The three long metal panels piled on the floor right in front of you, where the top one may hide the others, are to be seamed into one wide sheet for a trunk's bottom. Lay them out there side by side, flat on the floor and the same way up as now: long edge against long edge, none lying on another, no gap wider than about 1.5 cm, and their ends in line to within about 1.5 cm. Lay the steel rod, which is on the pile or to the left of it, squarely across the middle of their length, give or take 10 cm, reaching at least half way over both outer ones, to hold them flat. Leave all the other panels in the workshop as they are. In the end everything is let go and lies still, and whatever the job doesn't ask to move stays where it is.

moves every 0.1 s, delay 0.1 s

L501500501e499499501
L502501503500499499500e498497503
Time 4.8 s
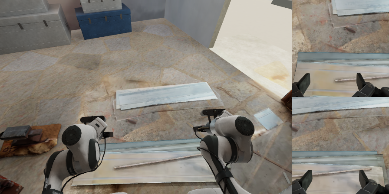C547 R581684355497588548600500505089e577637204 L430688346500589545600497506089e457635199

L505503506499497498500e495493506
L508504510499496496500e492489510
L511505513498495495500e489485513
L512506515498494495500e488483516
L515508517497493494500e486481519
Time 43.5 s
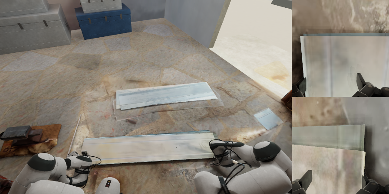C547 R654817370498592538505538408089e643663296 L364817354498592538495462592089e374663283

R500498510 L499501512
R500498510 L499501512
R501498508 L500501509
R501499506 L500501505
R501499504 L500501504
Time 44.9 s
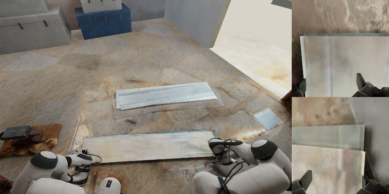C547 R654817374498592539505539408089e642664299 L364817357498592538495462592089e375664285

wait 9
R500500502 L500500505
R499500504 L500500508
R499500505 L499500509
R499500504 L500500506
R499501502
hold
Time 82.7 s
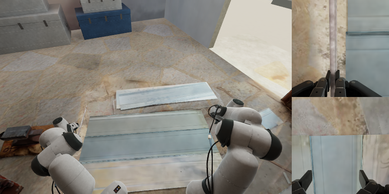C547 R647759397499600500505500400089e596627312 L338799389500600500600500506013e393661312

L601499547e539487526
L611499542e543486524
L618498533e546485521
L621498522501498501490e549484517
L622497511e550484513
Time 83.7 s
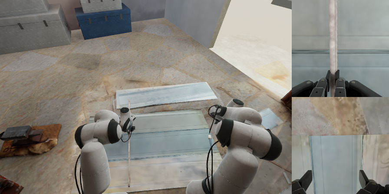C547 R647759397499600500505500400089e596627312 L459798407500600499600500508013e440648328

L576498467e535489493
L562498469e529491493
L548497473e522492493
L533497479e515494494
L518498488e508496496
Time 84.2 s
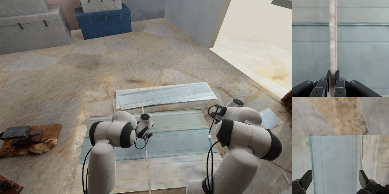C547 R647759397499600500505500400089e596627312 L494797391499600499600501508013e456644326

L505499497e502498498
hold
L498499502
hold
L501500500
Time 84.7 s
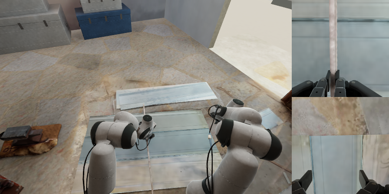C547 R647759397499600500505500400089e596627312 L497797389499600499600501508013e458644325

L501512500
L501525500
L501533501
L502529502
L501518503
L501508503
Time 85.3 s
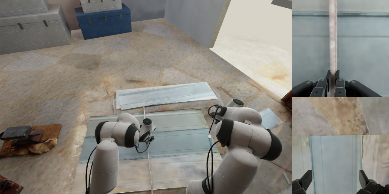C547 R647759397499600500505500400089e596627312 L497809389499600499600501508013e460651330

L500508502
L500510501
L500511501
L502509501
L501506501
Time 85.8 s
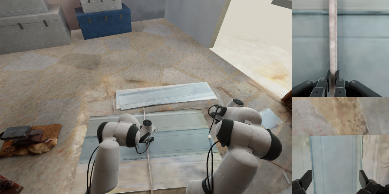C547 R647759397499600500505500400089e596627312 L497814389499600499600501508013e461655331

L501506501
L500508500
L501509501
L501505501
hold
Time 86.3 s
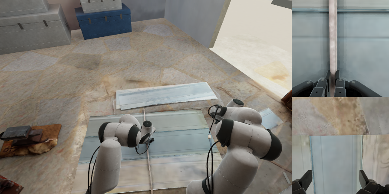C547 R647759397499600500505500400089e596627312 L497817389499600499600501508013e461658332

hold
hold
L500500501500500499527
L500500501500500499527
L500500501500500499527
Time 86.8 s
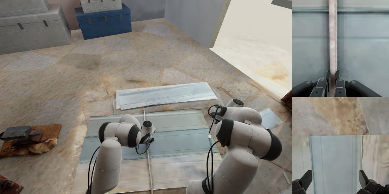C547 R647759397499600500505500400089e596627312 L497817390500600500600500508018e461658332

L499503496499501500517
L500493495499501500508
L500479498
L499468499500500500540
L498468497499500500540
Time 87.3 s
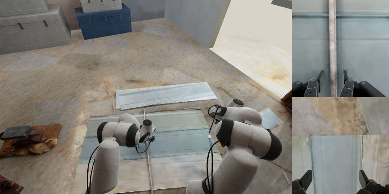C547 R647759397499600500505500400089e596627312 L498811390500600500600500507042e460654331

L499472496499500500540
L499473497499500500537
L500470497499500500527
L500470496499500500519
L499471497499500499510
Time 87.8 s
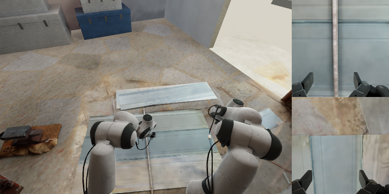C547 R647759397499600500505500400089e596627312 L497794390499600500600501508084e457642324

L499472497
L499473497
L499473497
L500485497
L500497498
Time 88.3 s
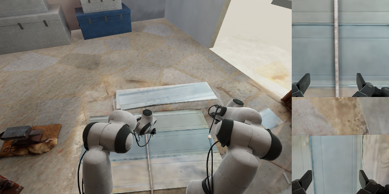C547 R647759397499600500505500400089e596627312 L497780390500600500600500508089e454633317

L500506498
L501504499
hold
hold
hold
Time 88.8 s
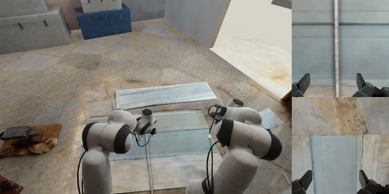C547 R647759397499600500505500400089e596627312 L497779390500600500600500508089e454632316

hold
hold
hold
hold
hold
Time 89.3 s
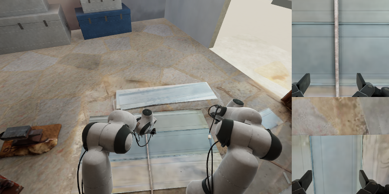C547 R647759397499600500505500400089e596627312 L497779389500600499600500508089e454632316

hold
hold
hold
hold
hold
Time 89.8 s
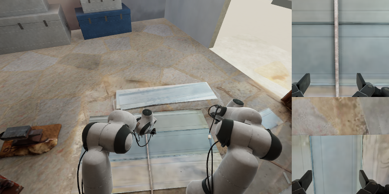C547 R647759397499600500505500400089e596627312 L497779389500600499600500508089e454632316

done
